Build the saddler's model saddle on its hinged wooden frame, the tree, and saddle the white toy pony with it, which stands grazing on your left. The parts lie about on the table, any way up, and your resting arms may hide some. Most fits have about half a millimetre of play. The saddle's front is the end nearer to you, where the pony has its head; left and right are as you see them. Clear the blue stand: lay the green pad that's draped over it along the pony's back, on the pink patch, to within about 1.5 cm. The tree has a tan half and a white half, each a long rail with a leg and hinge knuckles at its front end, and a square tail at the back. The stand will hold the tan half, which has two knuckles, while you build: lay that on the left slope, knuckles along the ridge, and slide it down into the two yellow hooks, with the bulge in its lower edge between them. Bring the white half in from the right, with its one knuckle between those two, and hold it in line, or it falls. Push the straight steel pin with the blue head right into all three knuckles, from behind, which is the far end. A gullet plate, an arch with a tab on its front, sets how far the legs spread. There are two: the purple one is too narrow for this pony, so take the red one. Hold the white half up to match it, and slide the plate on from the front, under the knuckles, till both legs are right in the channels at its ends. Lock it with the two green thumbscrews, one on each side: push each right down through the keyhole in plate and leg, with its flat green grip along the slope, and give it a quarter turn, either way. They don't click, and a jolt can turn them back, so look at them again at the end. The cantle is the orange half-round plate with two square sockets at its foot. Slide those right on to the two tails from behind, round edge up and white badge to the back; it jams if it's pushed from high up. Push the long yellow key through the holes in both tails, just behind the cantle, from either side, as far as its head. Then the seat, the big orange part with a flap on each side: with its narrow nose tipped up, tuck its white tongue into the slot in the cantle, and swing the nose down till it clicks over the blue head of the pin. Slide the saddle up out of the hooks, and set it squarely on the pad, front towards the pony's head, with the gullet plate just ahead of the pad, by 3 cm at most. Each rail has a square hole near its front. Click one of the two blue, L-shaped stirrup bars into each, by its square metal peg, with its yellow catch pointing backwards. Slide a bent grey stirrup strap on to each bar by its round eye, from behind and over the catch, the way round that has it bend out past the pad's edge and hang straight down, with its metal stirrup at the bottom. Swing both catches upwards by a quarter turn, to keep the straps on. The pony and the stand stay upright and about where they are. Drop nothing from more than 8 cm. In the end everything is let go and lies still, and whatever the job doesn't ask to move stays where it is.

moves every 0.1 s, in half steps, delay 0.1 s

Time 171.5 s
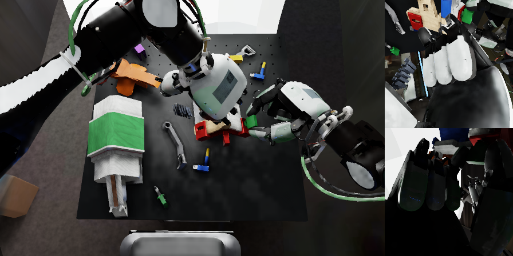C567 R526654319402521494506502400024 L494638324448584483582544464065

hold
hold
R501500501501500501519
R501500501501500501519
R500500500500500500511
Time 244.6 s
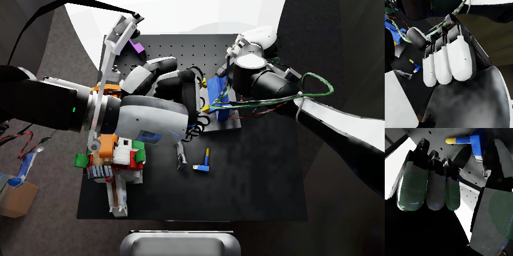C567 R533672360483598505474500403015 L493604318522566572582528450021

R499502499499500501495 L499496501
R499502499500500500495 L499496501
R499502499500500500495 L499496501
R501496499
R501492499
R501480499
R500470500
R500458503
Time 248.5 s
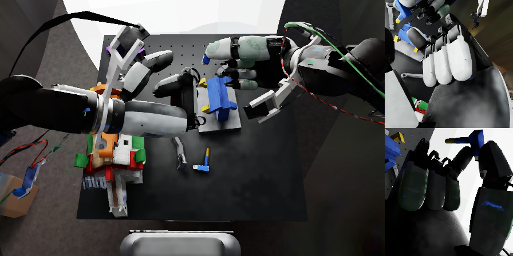C567 R502613335416473547505410457010 L491608324516551584580544458021

R488484484479518536495
R492488489482516531495 L503502497
R493492487485514525495 L503504497
R496496487488510520495 L503504497
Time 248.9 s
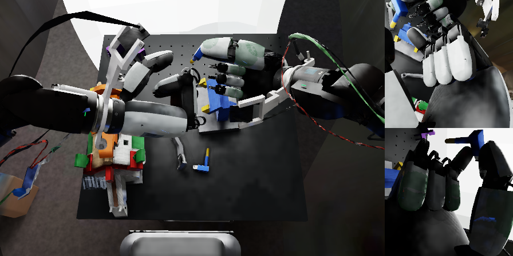C567 R500609333433462563523408468010 L491608324516552584580544458021

R497496489493506515495
R500500494494504508495
hold
hold
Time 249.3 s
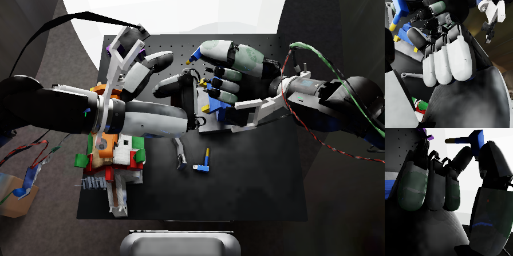C567 R500608332439459568530409472010 L491608324516552584579544458021

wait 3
L507498507503500500500
L514496512
L520496512504502502500
L521496510506504503500
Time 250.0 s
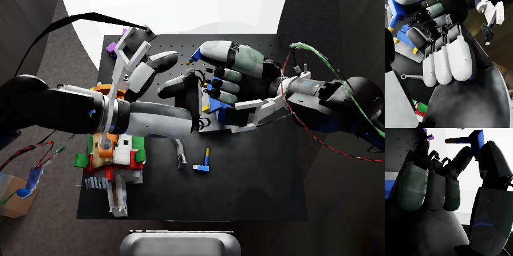C567 R500608332439459568530409472010 L494608324517550585579545458021

L517496512
L515498513
L514498514
L511500514
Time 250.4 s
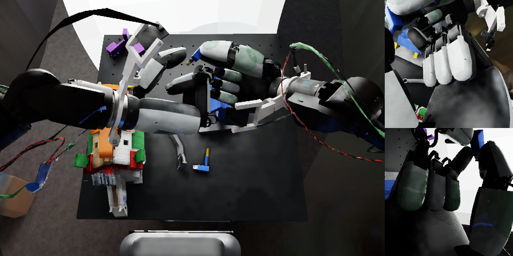C567 R500608332439459568530409472010 L497608326518549585577547457021

L507500510
L507500507
L507500510
L505500509499498501480
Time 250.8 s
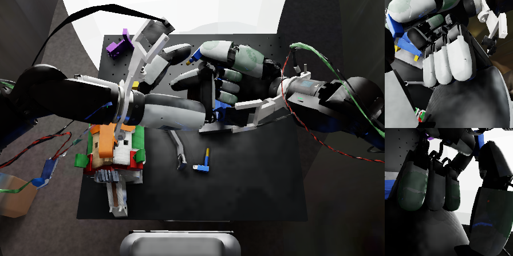C567 R500608332439459568530409472010 L498608327518549585577547457021

L503500506499498501480
L501498501500500500491
L501498501499500499494
L501498501500500500494
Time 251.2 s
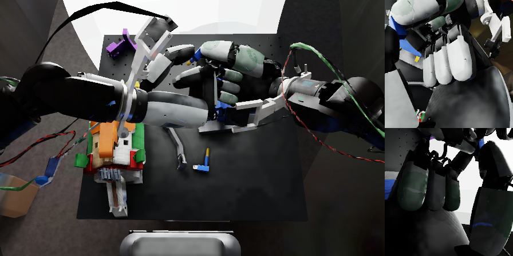C567 R500608332439460569529409472010 L499608328516550585578547458011

L499498501500500500494
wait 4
R500498500500500500519
R500498500500500500519
R500500500500500500514
R500502500500500500508
R500502500500500500506
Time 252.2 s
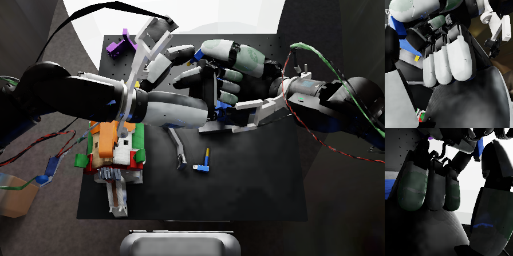C567 R500608332439459568530409472016 L499608328516550585577547457011

R500502500500500500505
R500502500500500500505
R500502500499500499505
R510506499499500499505
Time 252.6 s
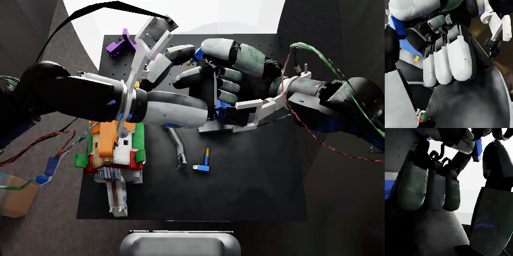C567 R500608332440459568530409472017 L499608328516550585577547457011

R520510498
R527512499
R530514502
R527512502
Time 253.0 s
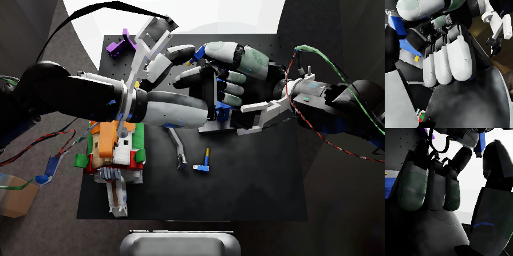C567 R502609331439459568531409472018 L499608328517550585577547457011

R524510502
R521510502
R521510502
R521510502
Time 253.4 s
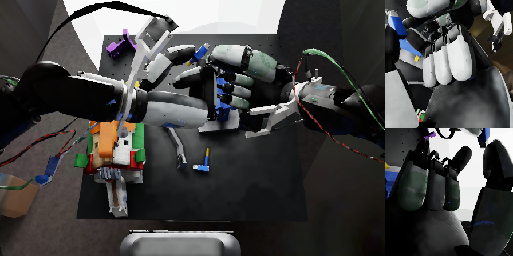C567 R505610330439459568531409472018 L499608328517550585577547457011

R517508503
R511504503
R506504503
R504502502
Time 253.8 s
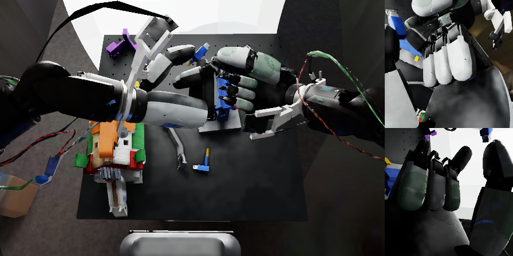C567 R506611330439459568531409473018 L499608328517550585577547457011

R504502502
R504502502
R503502503
R503502503
R503502503
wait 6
R513506496 L483506500505506509494
R526510495 L466514496511512517494
R516518496500488486505 L439528492515516527494
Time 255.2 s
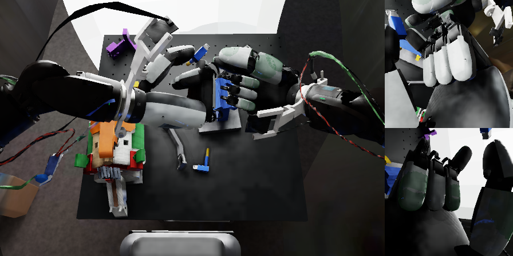C567 R508611329438459567531409473018 L498609327518548586574551456011

R497522494502476473505 L421536487516520534494
R489518497504468463505 L409538477518524541494
R483512500507464458505 L406536471520528544494
R482510498508464453505 L410526473523528544494
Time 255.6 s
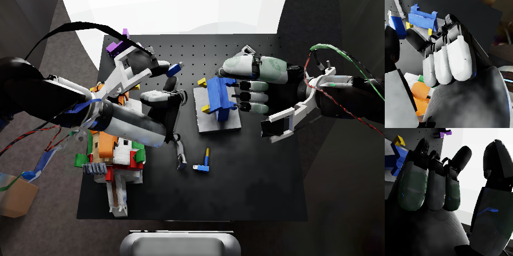C567 R509617327420473554515404475018 L485615324522540589550574454011

R482508495511464454505 L416518476525526543494
R480508491514464454505 L424512481527528540494
R480508491515464452505 L430510484530528540494
R479508490519464454505 L428518486527530540494
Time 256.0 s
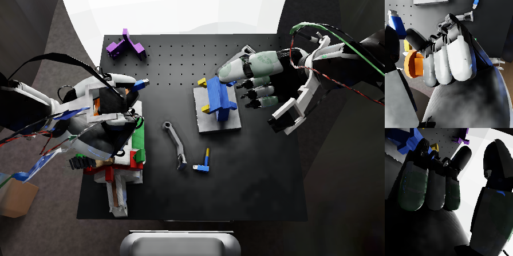C567 R509621326405500531489406468019 L469620320531530590513593465011

R476506492524466455505 L427524484526532539494
R473506492526466455505 L417536480519534540494
R471506489528464454500 L410544476512534541494
R471508489528466454505 L413544473506528538494
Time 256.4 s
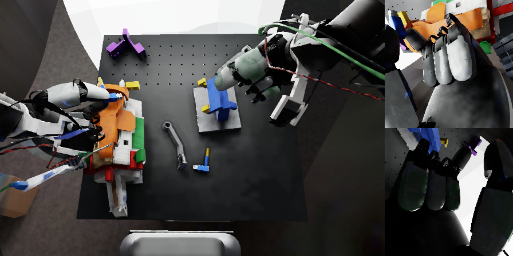C567 R508624325405529512469419449020 L455625317548525584478596484011

R471512487528468454500 L421542470504524535494
R469526477529468453505 L438540468499522534494
R467540468528468451500 L453540465495520532494
R468560455524466450500 L479536470494514528494
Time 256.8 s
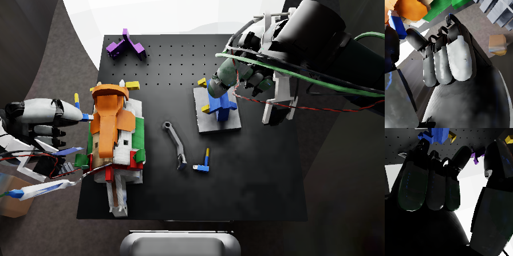C567 R506628324418557504458444429021 L440633312555536576452587494011

R470576443519466448500 L501530475494508525494
R474584436518464447500 L512522480497508520494
R477586433517462448500 L514518483498508516494
R476582432517460451500 L510512487498504510494
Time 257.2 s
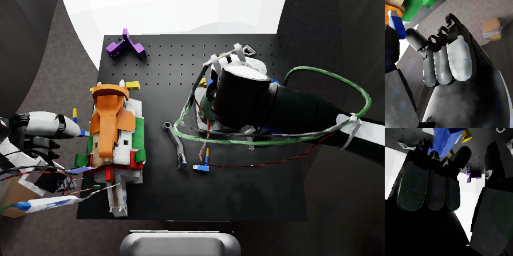C567 R503641316442582500459471414021 L439638308552546572439579494011

R477578430517462451500 L507510490498504507494
R475568430515464458500 L504506496
R468562429515464464500 L503504497
R469556441510470476500
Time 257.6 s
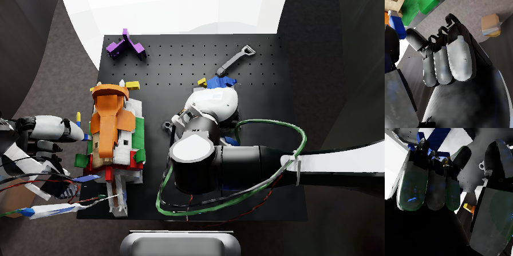C567 R502654306471596502473494404021 L440639307552549570436577494011

R471556453506478486500
R479550470502488493500
R488544484
R492526494
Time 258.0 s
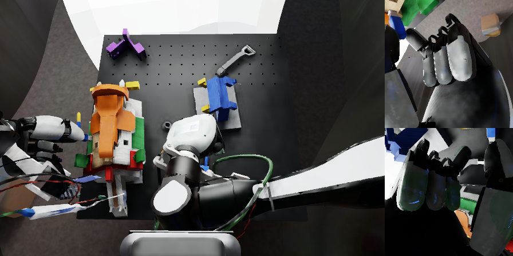C567 R497663299480598502486500401021 L440639307552549570436576494011

R496510498
hold
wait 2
L502504496500502503494
L502508493501504504495
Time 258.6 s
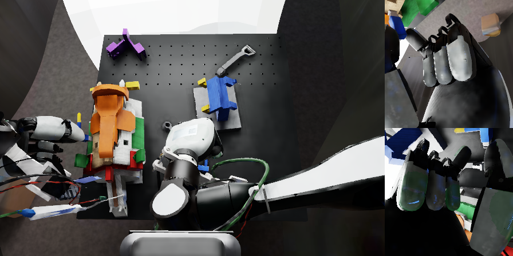C567 R497665299480598502486499401021 L440639306552549570435576495011

L504510490501508504495
L506510489501508504495
L506508492500504506495
L506506494
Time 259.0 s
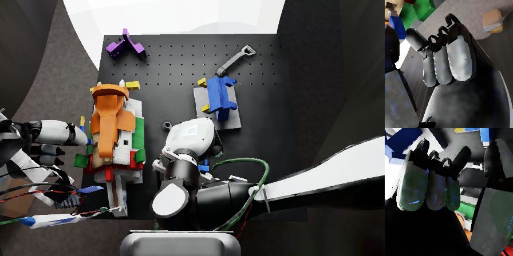C567 R497665299480598502486500401021 L441641305553550569433574498011

L507504499
L510504499
L510506499
L507506499
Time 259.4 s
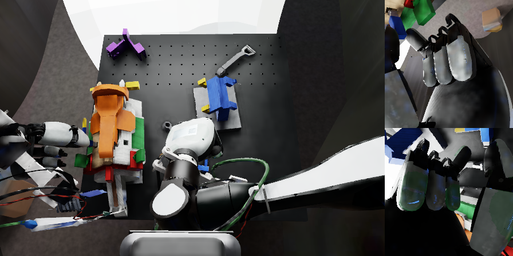C567 R497665299480598502486500401021 L442642305552551569431573498011

L506506500
L508508500
L508506500
L510504499
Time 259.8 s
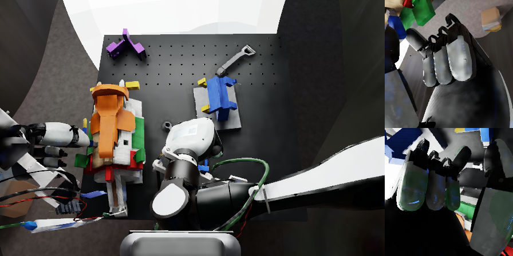C567 R497665299480598502486500401021 L441643305551551570431572497011

L511504497
L511504497
L511504497
L511502497
L511502497
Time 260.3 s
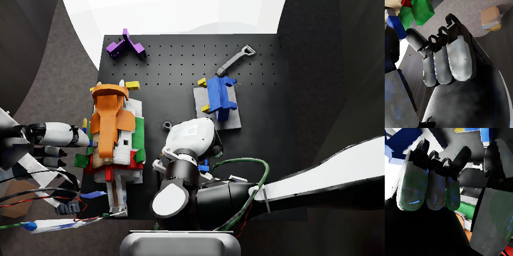C567 R497665299480598502486500401021 L441643305550551570430572497011

L511502497
L511502497
L511502497
L511502497
L511502497
L511502497
L506498497503502503495
L499494496506498506495
L500494494507498507495
L503494494507500507495
L507498496
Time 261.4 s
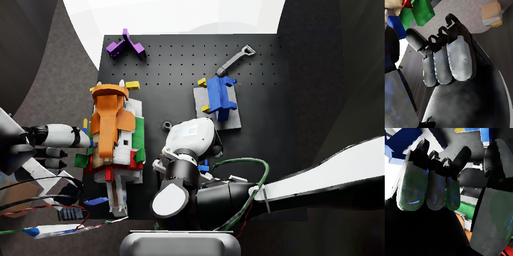C567 R497665299480598502486500401021 L442642305548551572428569500011

L510500496
L507502499
L504504502
L504504502
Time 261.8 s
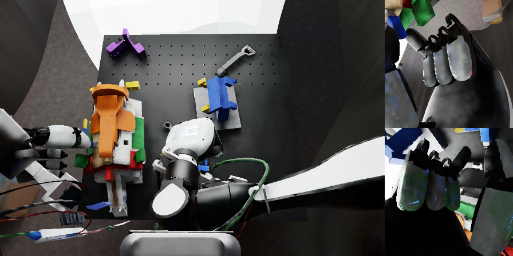C567 R497665299480598502486500401021 L442642304547550573426568500011

L506504497
L509504497
L509502497
L507504499
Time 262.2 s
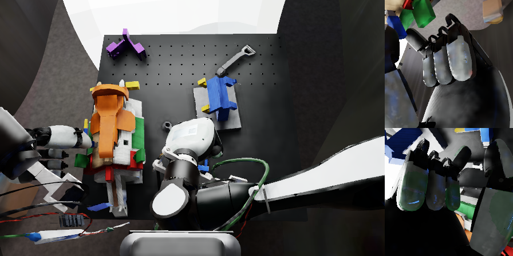C567 R497665299480598502486500401021 L442643305546550573426567500011

L504504502
L504502502
L504500502
L506500500
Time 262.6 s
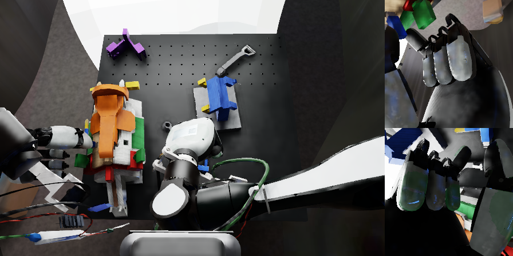C567 R497665299480598502486500401021 L442643305546550573426567500011

L506500500
L506500500
L506500500
L504500499
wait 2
L507500499503502500495
L510500496504504502495
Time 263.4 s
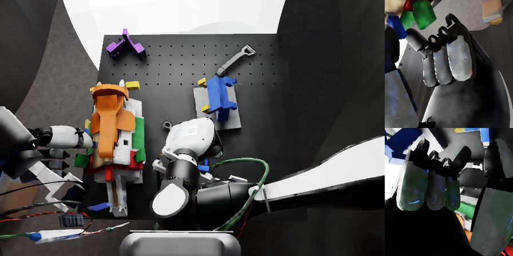C567 R497665299480598502486500401021 L442643305546551573426567500011

L511502495
L511504495497504500495
L511506495499500499495
L514506495504498499495
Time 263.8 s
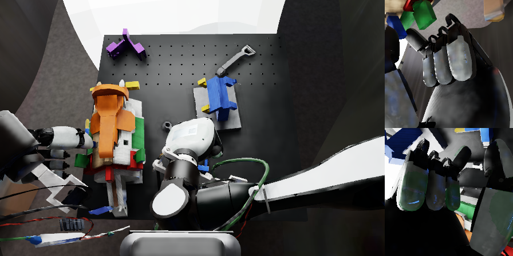C567 R497665299480598502486500401021 L443643305546550574425566501011

L519506493500502497495
L523506492496508496495
L521504493496506496495
L521504493496506496495
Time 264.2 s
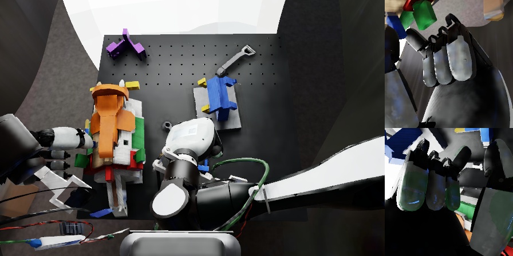C567 R497665299480598502486500401021 L442644305544549575424565501010

L517504495496506496495
L511502497497506494495
L509502497499504496495
L507502499
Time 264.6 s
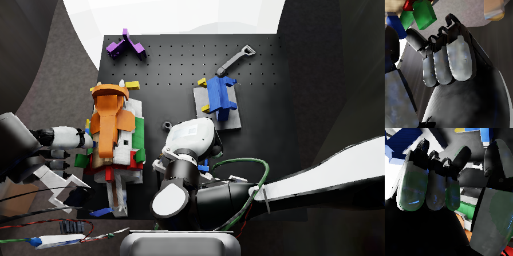C567 R497665299480598502486500401021 L442644305545549575425566502010

L507502499
L507502499
L509502497
L509502497
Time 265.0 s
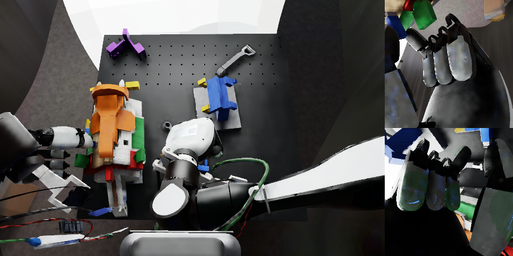C567 R497665299480598502486500401021 L442644305545549574425566502010

L509502497
L509502497
L509502497
L509502497
L509502497
L506502497
L507502499
L507502499
L507502499
L507502499
L511498495501500501495
L514496492504498507495
L517498489503502506495
L520502489
L516502493497504500495
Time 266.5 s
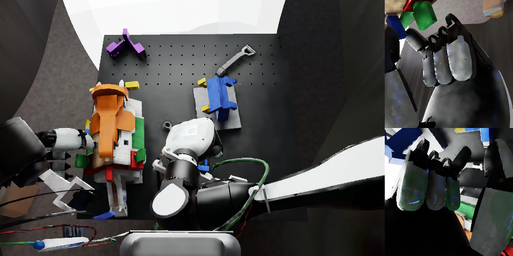C567 R497665299480598502486500401021 L443643305542549577423563501010

L514502495494506500495
L513504496496506498495
L511504497
L510502496502500496495
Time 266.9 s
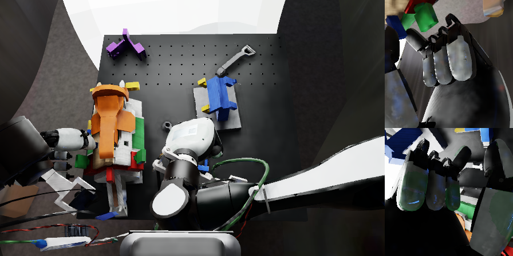C567 R497665299480598502486500401021 L444644304542550575422563502010

L509500495504498496495
L511502495
L513504499
L513502499497506497495
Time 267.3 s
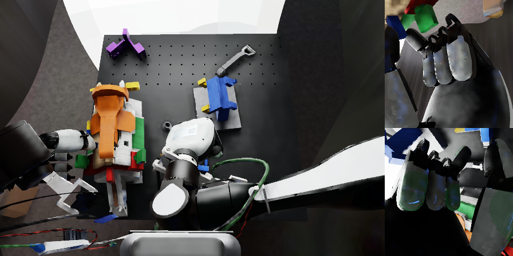C567 R497665299480598502486500401021 L444644304541549577422563501010

L514502497494508500495
L514504497494506500495
L514506497
L513504496502502496495
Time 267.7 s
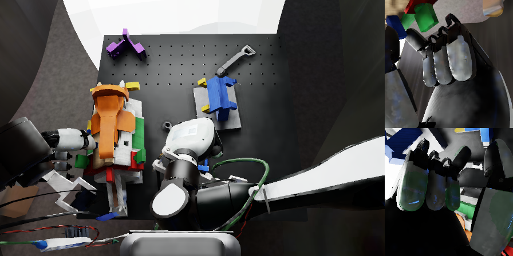C567 R497665299480598502486500401021 L444644305541550576422562501010

L513504493503500494495
L514506495503502494495
L514508497
L514506497497506497495
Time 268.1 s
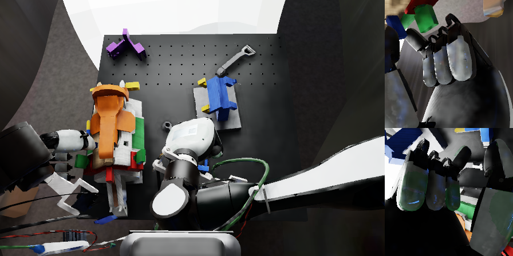C567 R497665299480598502486500401021 L443644304540548578422563501010

L516504496494506497495
L511502497494506497495
L507502499497504497495
L506500500
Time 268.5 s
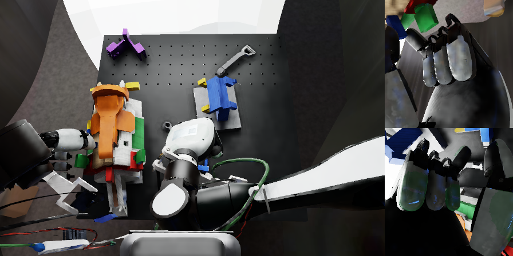C567 R497665299480598502486500401021 L443644305541549577422563502010

L503500500
L501500501
hold
hold
